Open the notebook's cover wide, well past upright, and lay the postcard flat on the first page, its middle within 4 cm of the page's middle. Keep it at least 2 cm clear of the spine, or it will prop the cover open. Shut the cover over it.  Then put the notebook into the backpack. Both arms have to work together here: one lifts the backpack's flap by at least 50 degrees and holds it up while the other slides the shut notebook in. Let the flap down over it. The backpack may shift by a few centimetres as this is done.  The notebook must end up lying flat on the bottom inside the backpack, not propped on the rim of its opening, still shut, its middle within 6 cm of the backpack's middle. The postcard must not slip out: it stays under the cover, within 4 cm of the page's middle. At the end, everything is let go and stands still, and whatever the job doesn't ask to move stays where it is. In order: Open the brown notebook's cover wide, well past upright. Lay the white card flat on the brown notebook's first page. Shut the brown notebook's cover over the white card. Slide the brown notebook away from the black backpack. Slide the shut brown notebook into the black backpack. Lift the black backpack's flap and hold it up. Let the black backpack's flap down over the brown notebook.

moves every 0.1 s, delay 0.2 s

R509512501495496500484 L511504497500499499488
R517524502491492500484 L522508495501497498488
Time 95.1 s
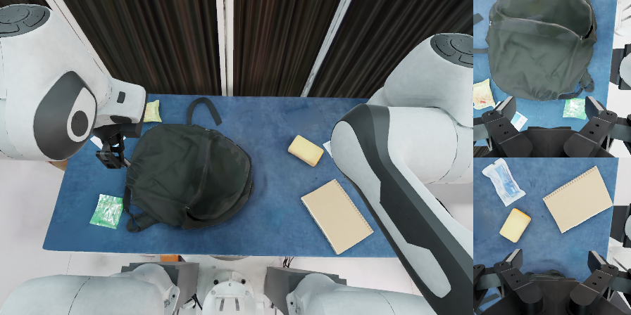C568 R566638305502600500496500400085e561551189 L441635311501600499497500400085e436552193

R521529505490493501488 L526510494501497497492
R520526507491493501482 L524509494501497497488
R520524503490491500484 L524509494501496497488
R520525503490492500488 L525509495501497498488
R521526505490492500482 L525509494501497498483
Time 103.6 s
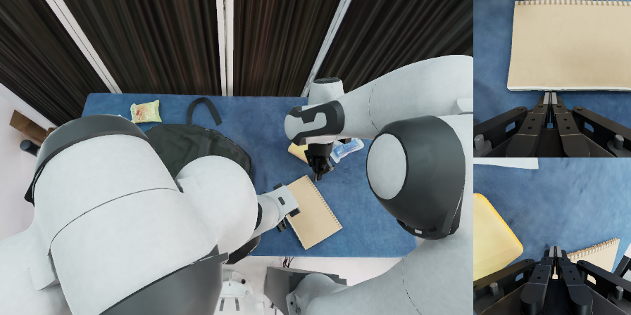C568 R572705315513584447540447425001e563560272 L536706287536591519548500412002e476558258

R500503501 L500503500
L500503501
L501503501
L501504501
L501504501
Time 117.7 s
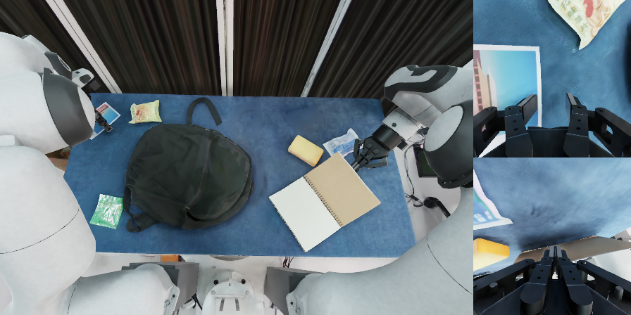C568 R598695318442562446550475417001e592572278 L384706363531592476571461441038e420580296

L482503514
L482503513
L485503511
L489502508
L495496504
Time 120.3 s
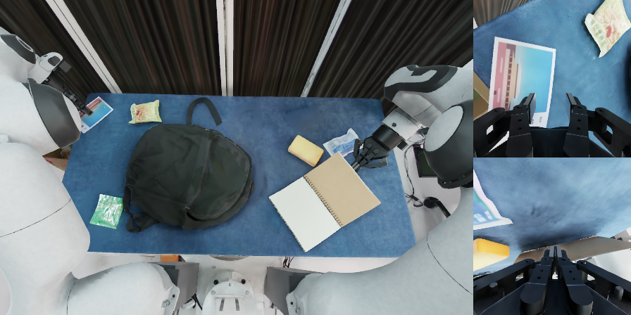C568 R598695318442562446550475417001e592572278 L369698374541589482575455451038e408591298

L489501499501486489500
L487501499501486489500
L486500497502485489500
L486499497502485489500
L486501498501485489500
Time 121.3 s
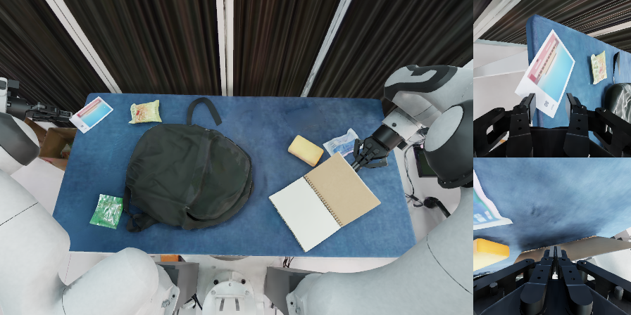C568 R598695318442562446550475417001e592572278 L352700369574564522567426493038e385602288

L489502499502486489500
L490504498502485489500
L493506499502484489500
L496507501502485489500
L499508502501485489500
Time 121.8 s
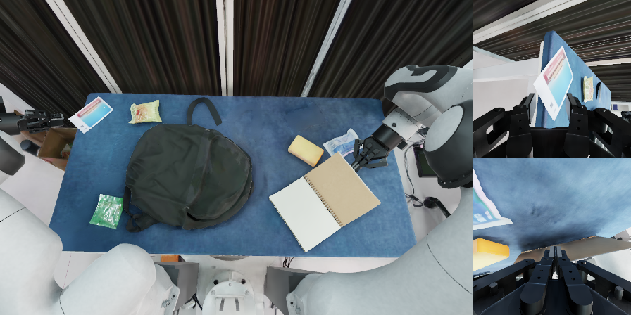C568 R598695318442562446550475417001e592572278 L345701367576548544550414507038e379605282

L499510502501485490500
L500510501502486491500
L501508502502488492500
L501506502501491494500
L500502502501495497500
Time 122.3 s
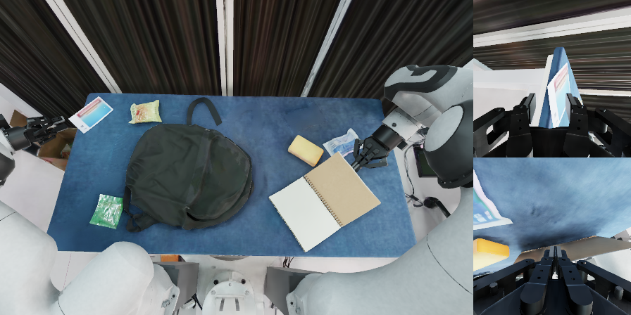C568 R598695318442562446550475417001e592572278 L344707367569534564530406516038e376606279

L500502502501495496500
L500504502501493495500
L501507500501491494500
L501506501501492495500
L499501501501496498500
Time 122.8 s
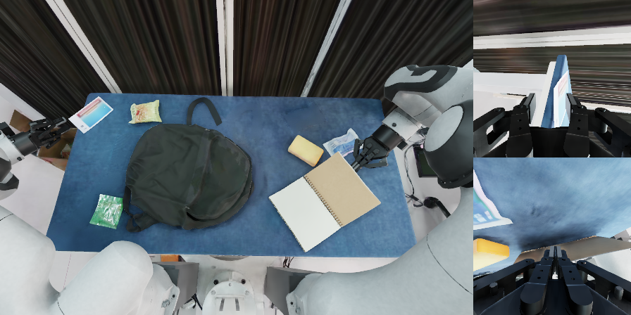C568 R598695318442562446550475417001e592572278 L345710367564527572520404519038e375606277

L499499501
L499498501
hold
hold
L507498504500494500500
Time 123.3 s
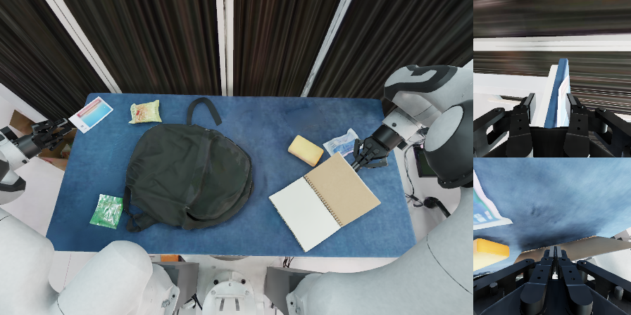C568 R598695318442562446550475417001e592572278 L345711368561525575516403519038e374606277

L514497507500488500500
L516498507500490500500
L511499506500497500500
L501499507
L502500507
L504500505500500500462
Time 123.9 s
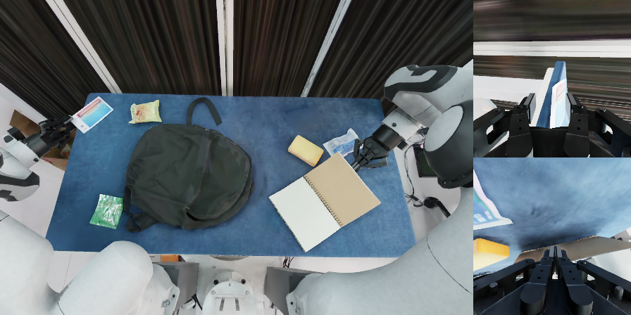C568 R598695318442562446550475417001e592572278 L350710371552525582514403521038e377599277

L501500503500499500462
L499499500500499500466
L499498499500500500476
L500497500500500500485
L500498499500500500494
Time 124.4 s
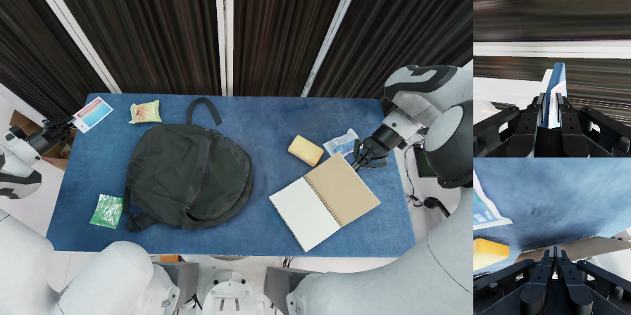C568 R598695318442562446550475417001e592572278 L350710372552525582513403521011e377599278

L500500499499500501494
L500499499499500501494
L500493499
L500488499
L508477498
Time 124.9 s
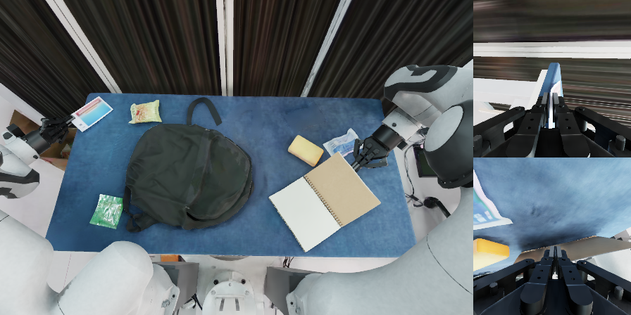C568 R598695318442562446550475417001e592572278 L350707373552524582513403520005e378597277

L515470498
L527461498
L532456500
L535455499
L534455498
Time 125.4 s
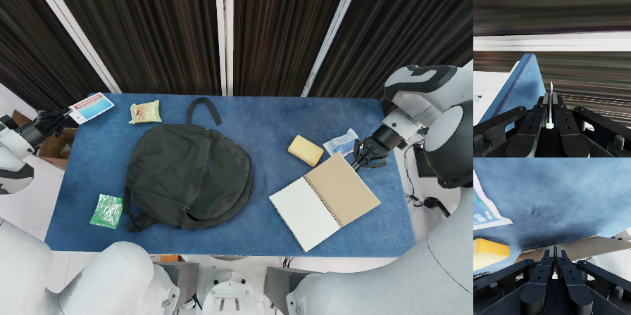C568 R598695318442562446550475417001e592572278 L358692372553525581514403520003e384583274

L533455498
L533456498
L519475499
L505494500
L496505500
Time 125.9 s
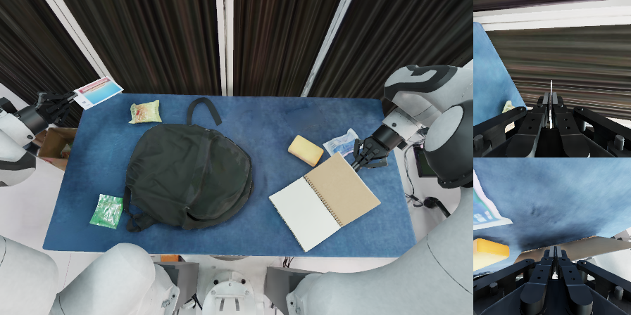C568 R598695318442562446550475417001e592572278 L375668372552525581514403521003e399564267

L498502500
L500497501
hold
hold
hold
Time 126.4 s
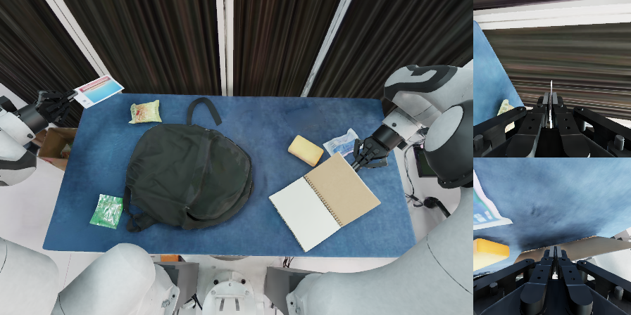C568 R598695318442562446550475417002e592572278 L375668372552525582514403521003e400563267

L513502504499503500497e502500503
L550503513497512500497e510498507
L603505521494523502497e522496513
L648505520491533505497e535492516
L677504504490540510497e546489514
L606501496494524507497e528493507
